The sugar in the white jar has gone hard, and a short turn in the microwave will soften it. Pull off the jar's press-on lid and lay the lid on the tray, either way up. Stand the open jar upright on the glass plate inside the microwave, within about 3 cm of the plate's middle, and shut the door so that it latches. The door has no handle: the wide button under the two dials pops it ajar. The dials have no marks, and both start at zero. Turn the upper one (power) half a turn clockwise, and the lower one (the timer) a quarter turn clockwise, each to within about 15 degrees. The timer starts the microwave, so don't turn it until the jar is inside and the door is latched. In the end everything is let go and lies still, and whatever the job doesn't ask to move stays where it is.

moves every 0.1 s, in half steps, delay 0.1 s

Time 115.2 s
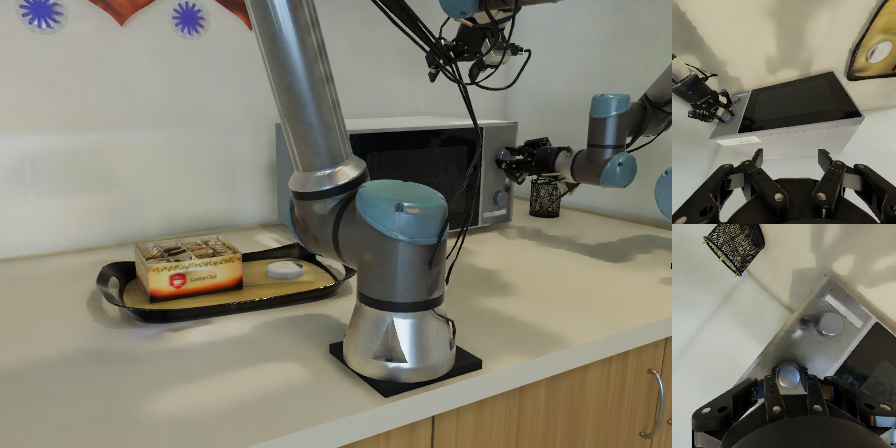C513 R604545616446501584436564458040 L559500562477564573405500470087

R496498502500500500507
R500500500
hold
hold
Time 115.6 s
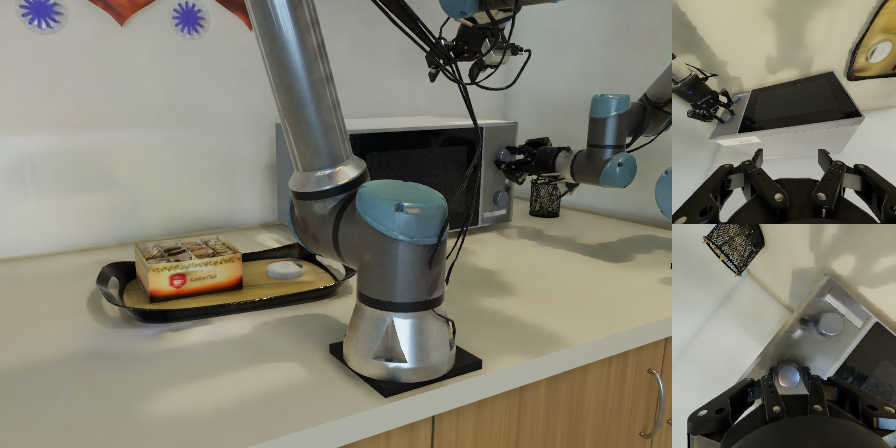C513 R604545616446501584436564458047 L559500562477564573405500470087

hold
R500498500495500509500
R500498500482500528500
R500498500471500547500
R502498499469500552500
R502498499476500542500
R501498497482500528500
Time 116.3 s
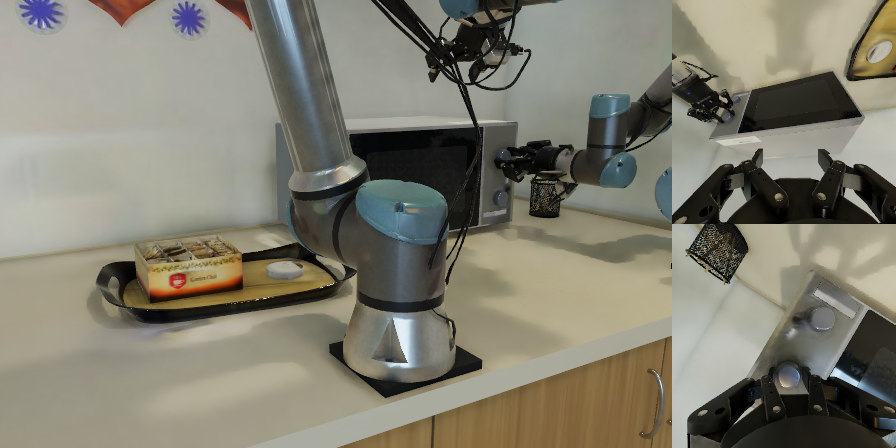C513 R604545616446501584427550453047 L559500562477564573405500470087

R501500497490500516500
R499500498495500509500
hold
hold
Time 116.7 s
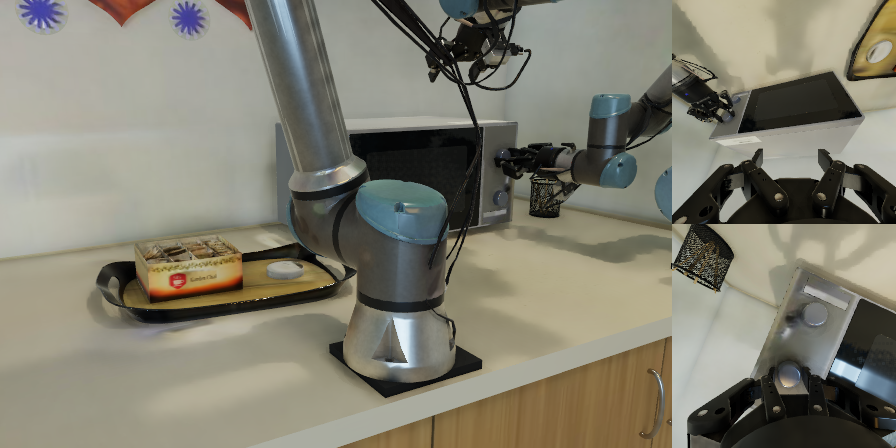C513 R604544616446500584423540451047 L559500562477564573405500470087

hold
hold
R502500499499500498492
R502500499499500498492
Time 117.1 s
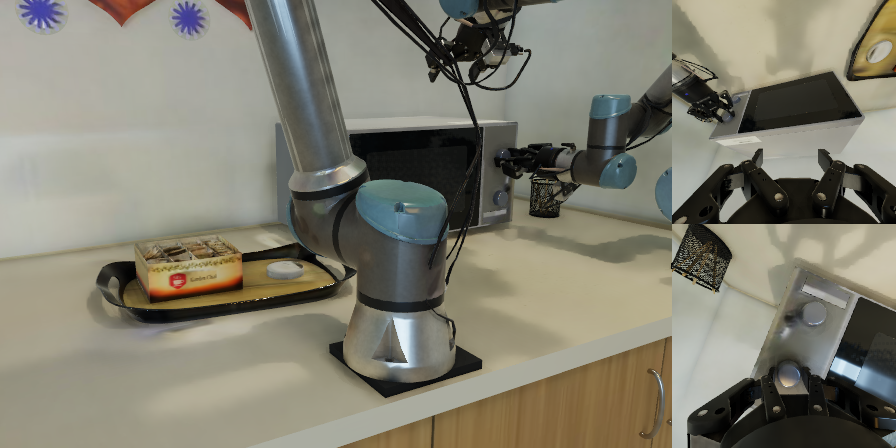C513 R604544616446500584422539450047 L559500562477564573405500470087

R500500500499500498492
hold
hold
hold
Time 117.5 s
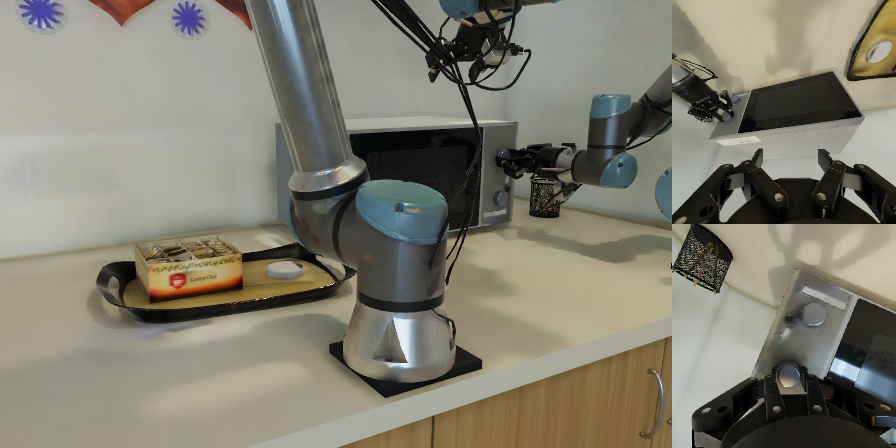C513 R604545616446501584423540450040 L559500562477564573405500470087

hold
hold
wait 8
R498498501492500515500
R498498501483500530500
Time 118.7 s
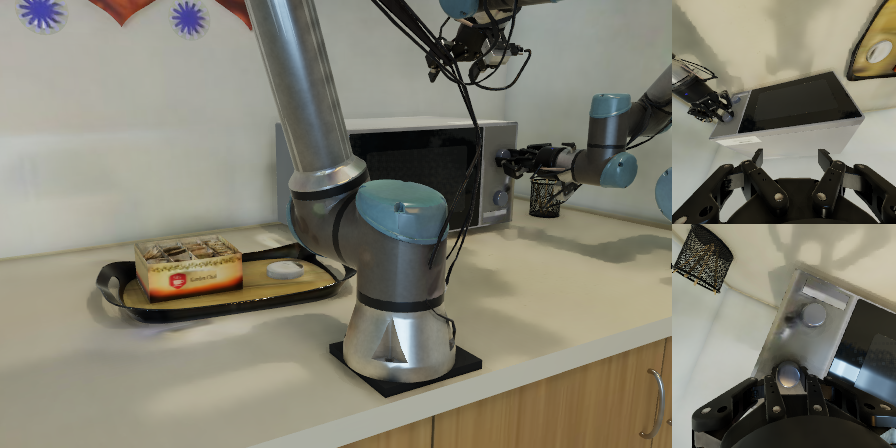C513 R604545616446501584423540450040 L559500562477564573405500470087

R498498501460500565500
R498498501441500596500
R498498501425500622500
R498498501414500638500
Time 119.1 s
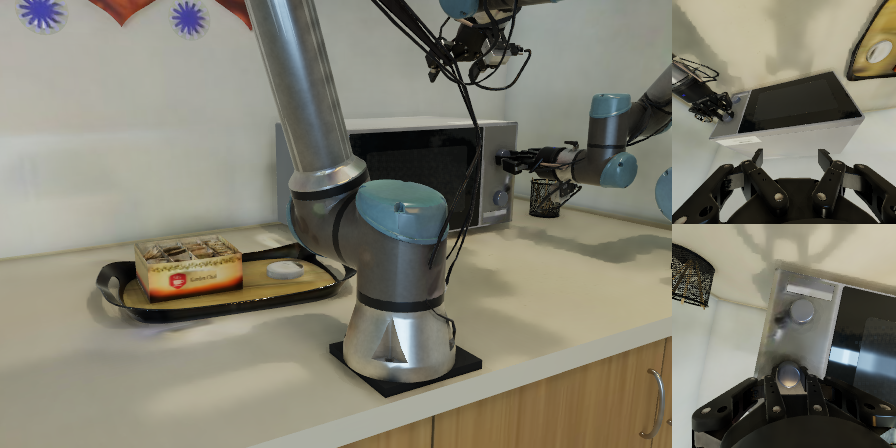C513 R604545616446501584416507446040 L559500562477564573405500470087

R498498501408500647500
R500498500405500651500
R501498502402500654500
R501498502401500657500
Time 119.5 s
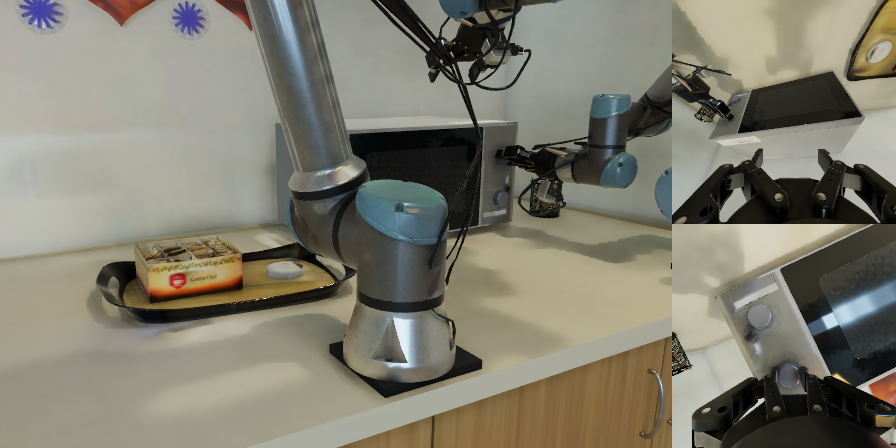C513 R604544616446500584427449454040 L559500562477564573405500470087

R501498502398500659500
R501498502397500661500
R501498502396500664500
R501500502393500667500
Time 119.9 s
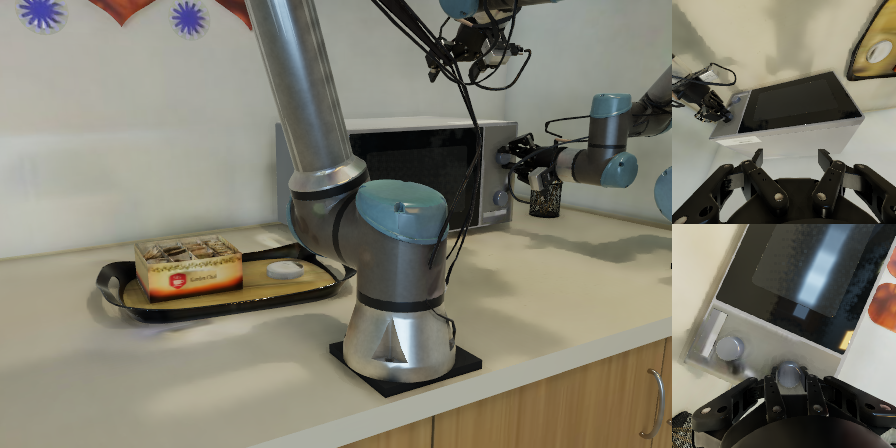C513 R604544616446500584479403487040 L559500562477564573405500470087

R501500502392502670500
R501500502389502674500
R501500502388502676500
R501500502386502680500
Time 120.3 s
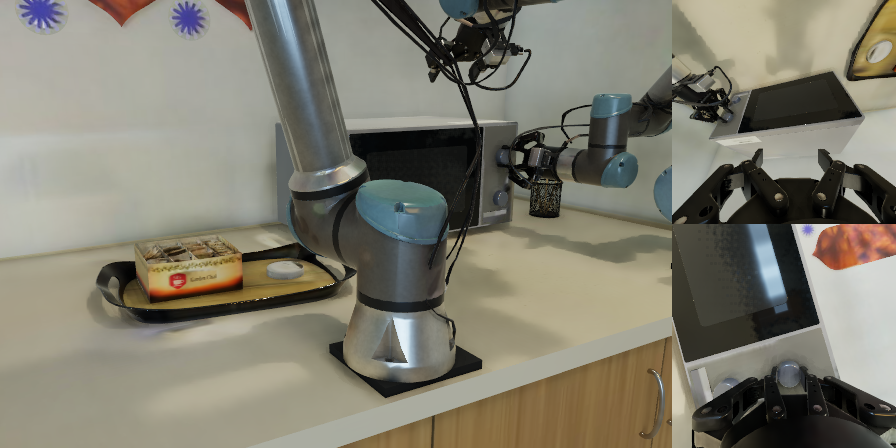C513 R604544616446500584529406519040 L559500562477564573405500470087

R501500502407502645500
R501500502428500611500
R501500502451500578516
R501500502471500547516
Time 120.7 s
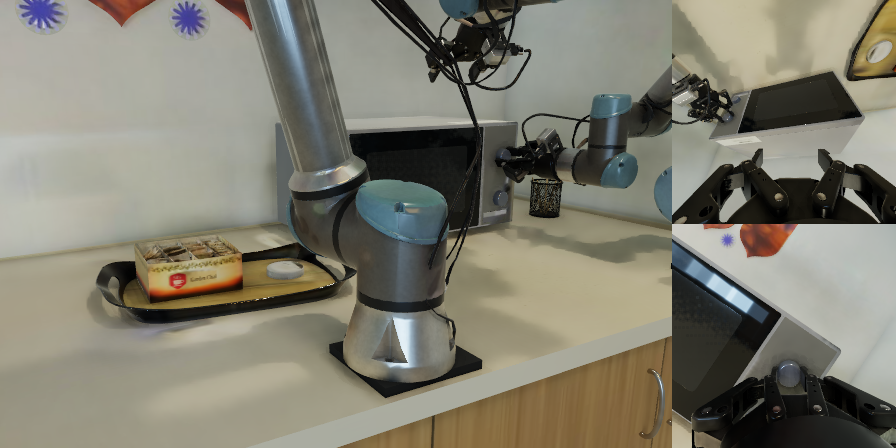C513 R604544616446500584574453548040 L559500562477564573405500470087

R501500502487500524516
R500500500494500511516
R500502500497500504505
hold
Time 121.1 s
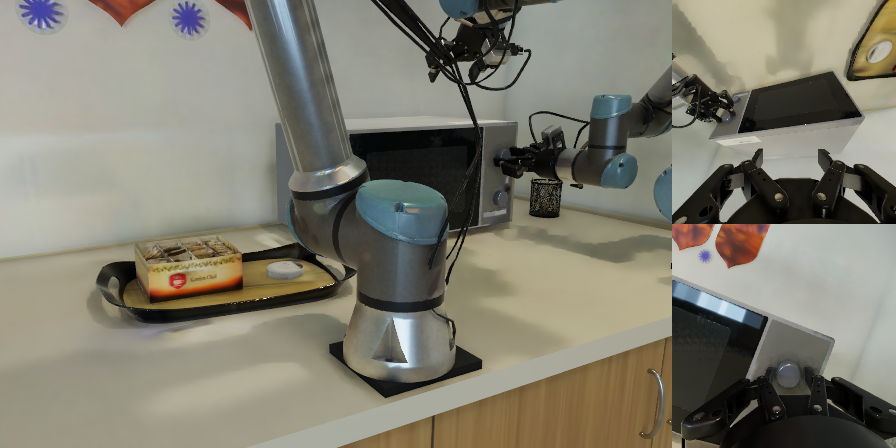C513 R604544616446500584578463550056 L559500562477564573405500470087

hold
hold
hold
hold
hold
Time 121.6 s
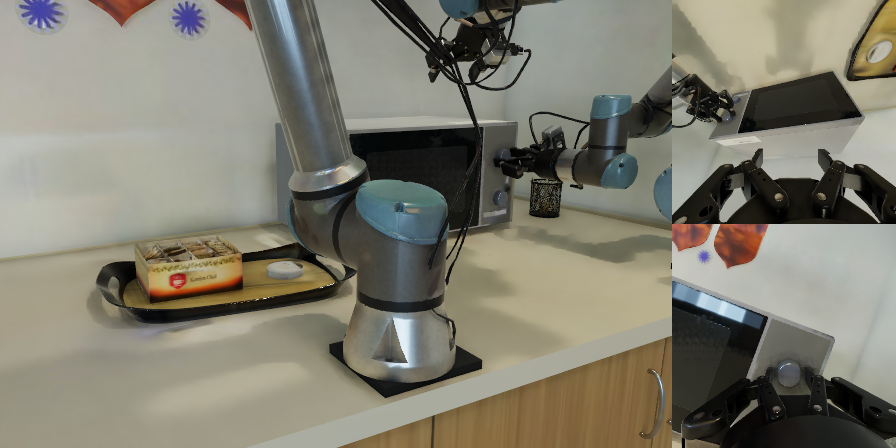C513 R604545616446500584578464550055 L559500562477564573405500470087

hold
hold
hold
hold
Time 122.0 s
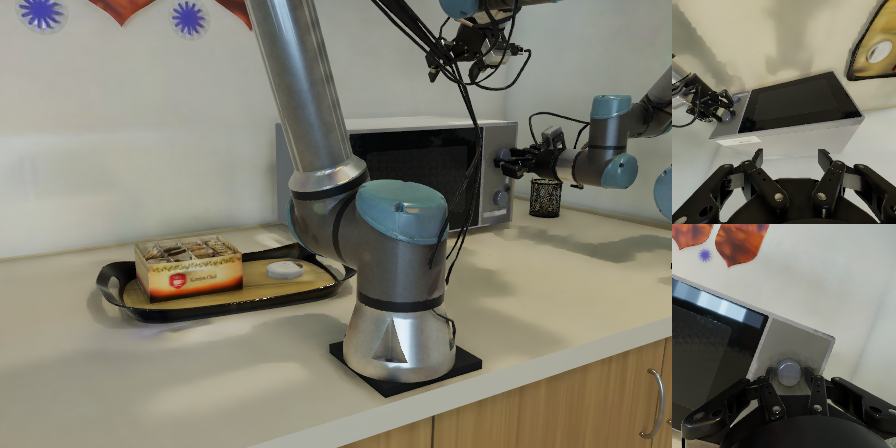C513 R604545616446500584578463550055 L559500562477564573405500470087

hold
R506498490510500489500
R511498481517500474500
R517500474526500461500
R520504468531500452500
R518514472534500446500
R514522478535500444500
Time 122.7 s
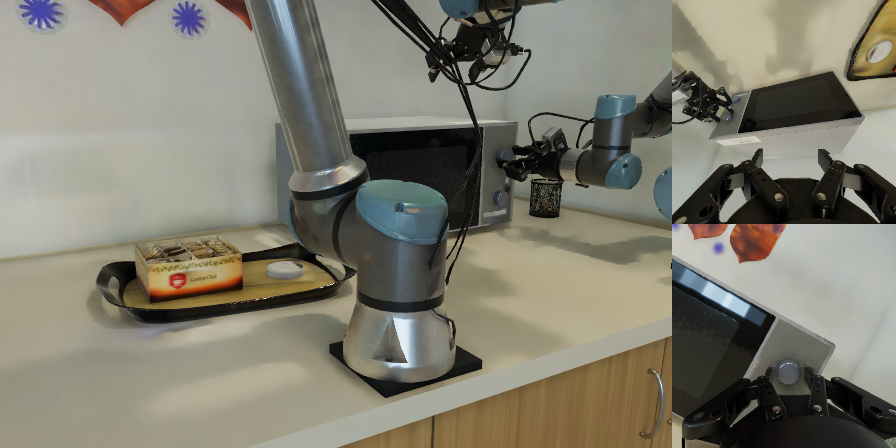C513 R606544613446500584571445545055 L559500562477564573405500470087

R508530485535500444500
R505534491535500444500
R502538495535500444500
R503540496537500443500
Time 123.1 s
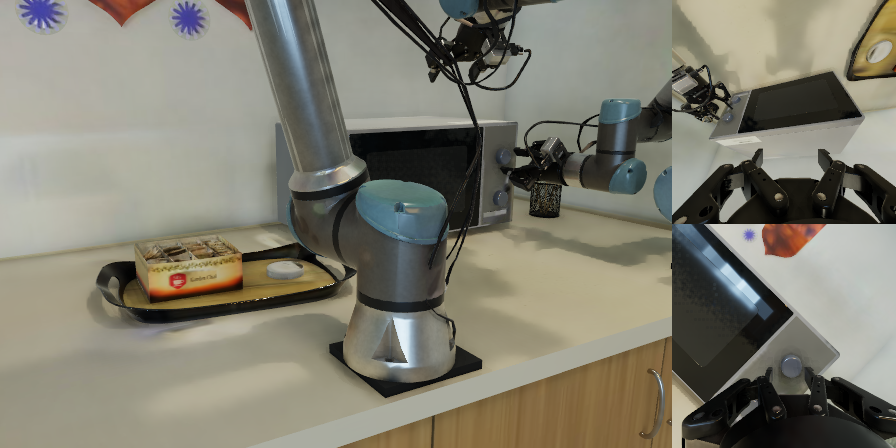C513 R607547612446500584555424535055 L559500562477564573405500470087

R501542497537500443500
R501542497536500441500
R501542497536500441500
R501542497534500442500
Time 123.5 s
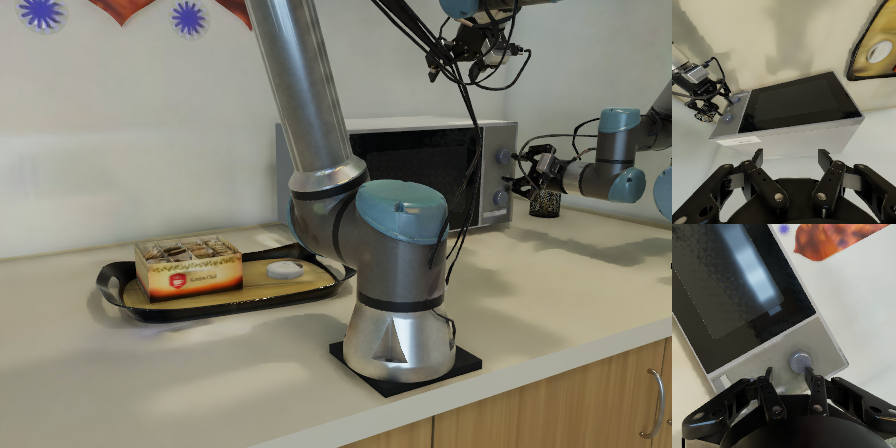C513 R607552612446499584535409522055 L559500562477564573405500470087

R501542497535500444500
R501542497535500444500
R501544497537500443500
R501544497537500443500
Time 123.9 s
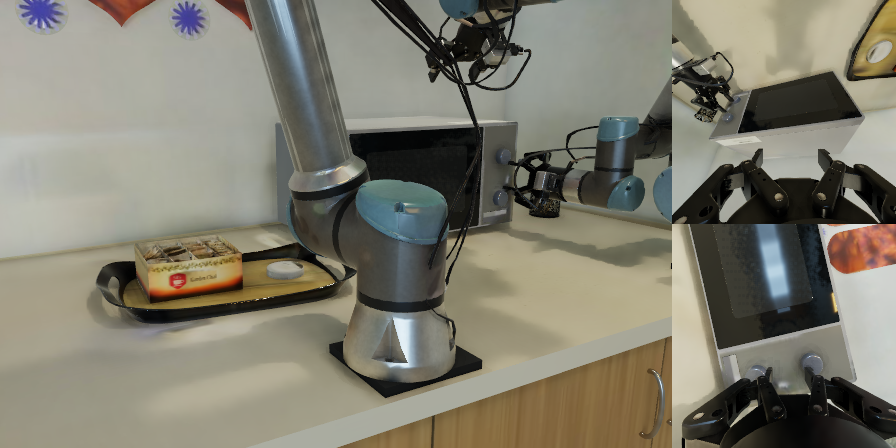C513 R607556612446500584515402510055 L559500562477564573405500470087

R501542497537500443500
R501542497537500443500
R501542497537500443500
R503542496535500444500
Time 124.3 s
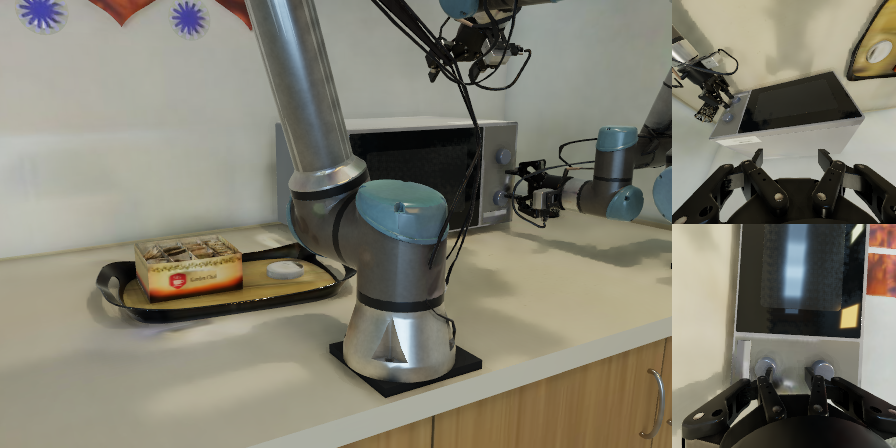C513 R607561612446499584492401494055 L559500562477564573405500470087

R503532496526500457500
R503530496524500458500
R501528497523500460500
R501528497522500463500
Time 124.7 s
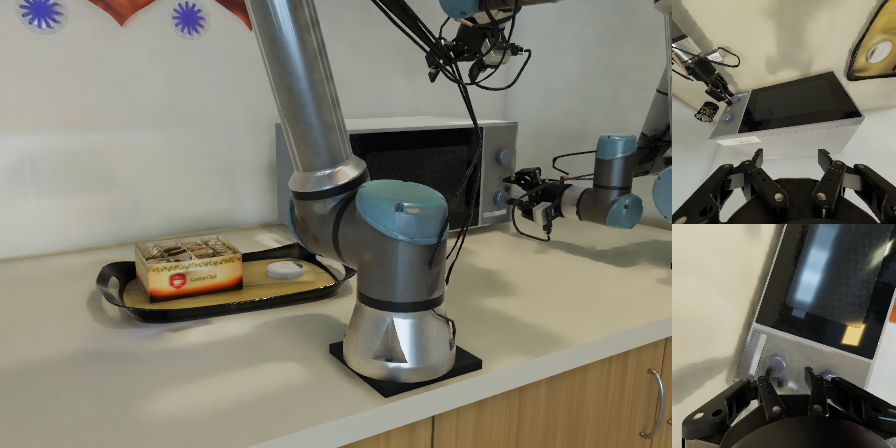C513 R607565611446500584472406481055 L559500562477564573405500470087

R500528500521500466500
R500526500521500466500
R500524500520500468500
R500520500515500475500
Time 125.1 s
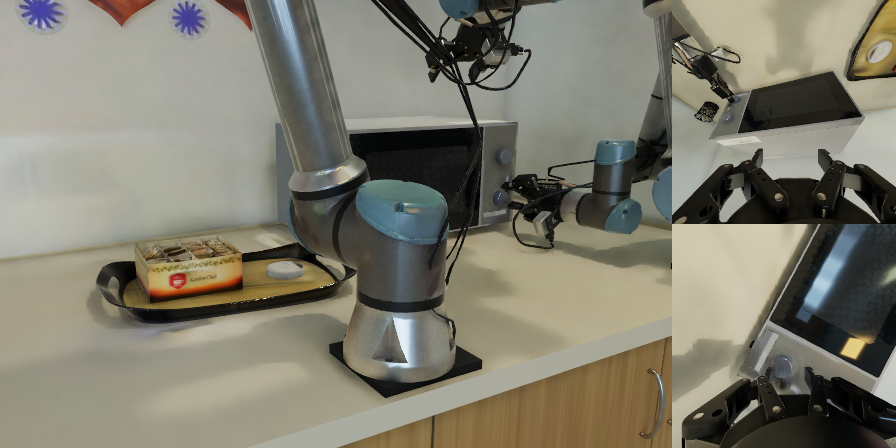C513 R607568612446500584458413473055 L559500562477564573405500470087

R499514503511500481500
R495512504507500488500
R494508507506500490500
R494506510506500493500
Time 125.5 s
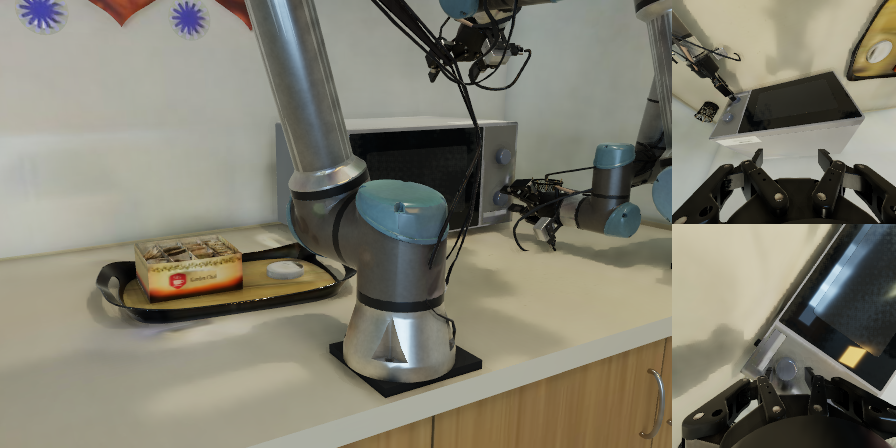C513 R606570612446500584451419468055 L559500562477564573405500470087

R494506510504500494500
R495504509
R494504507
R496502506
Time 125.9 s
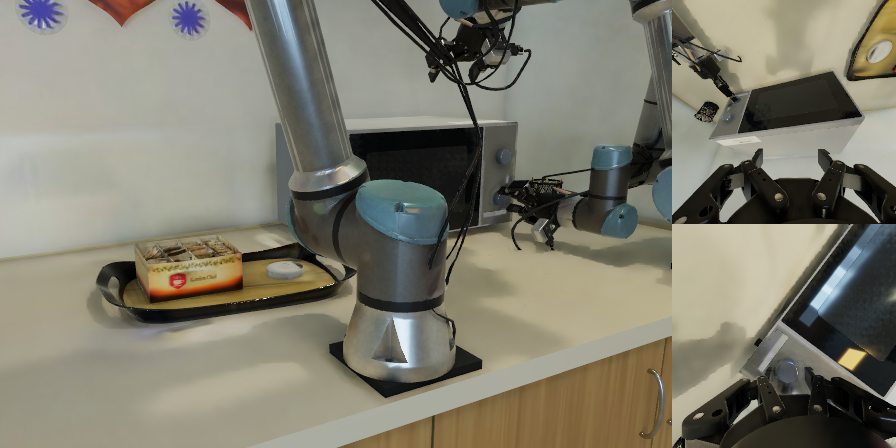C513 R606570613446500584449421467055 L559500562477564573405500470087

R496502506
R496502506
R496502506
R496502506
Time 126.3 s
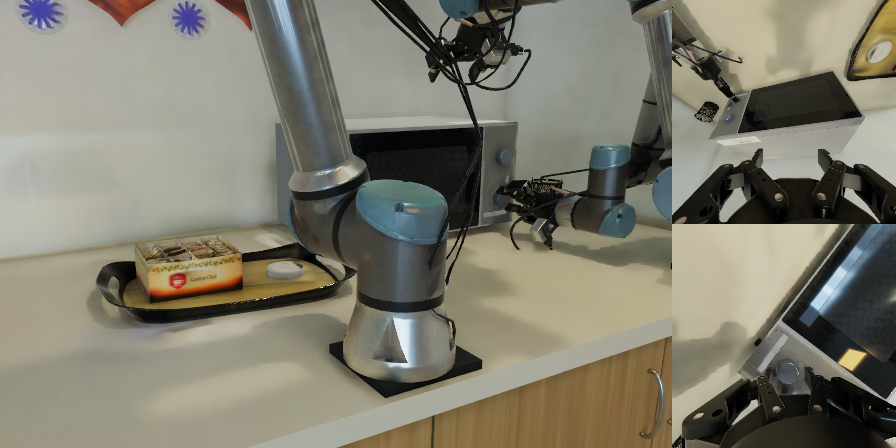C513 R605570614446500584449421467055 L559500562477564573405500470087

R496502506
R496502506
R496502506
R496502506
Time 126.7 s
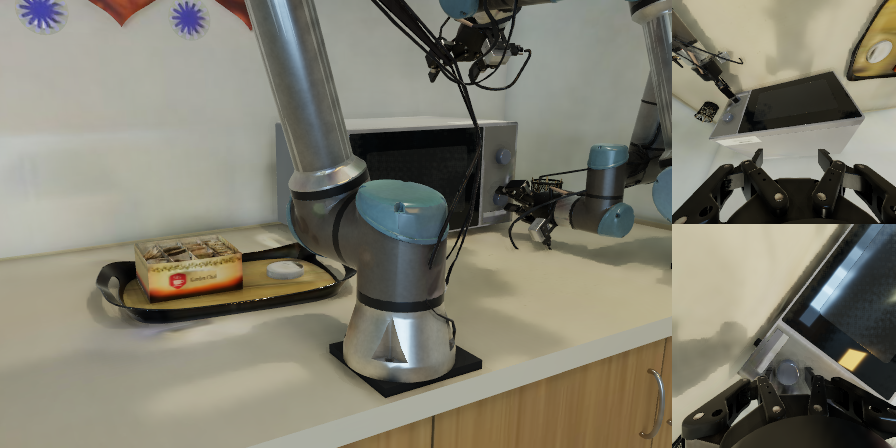C513 R605570615446500584449421467055 L559500562477564573405500470087

R496502506
R495502504
R497502504
hold
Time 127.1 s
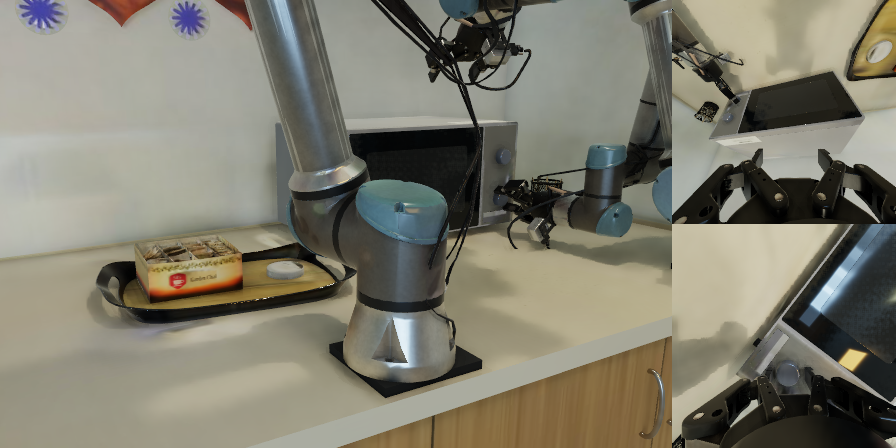C513 R604570616446500584449421467055 L559500562477564573405500470087

hold
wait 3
R502502499500500500494
R502502499500500500494
R502502499500500500484
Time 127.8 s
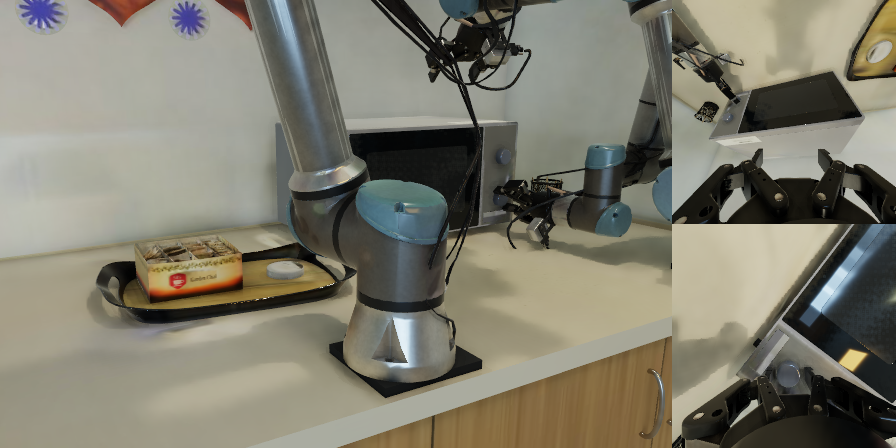C513 R604570616446500584448421467055 L559500562477564573405500470087

R502500499500500500484
R502500499500500500488
R500500500500500500490
hold
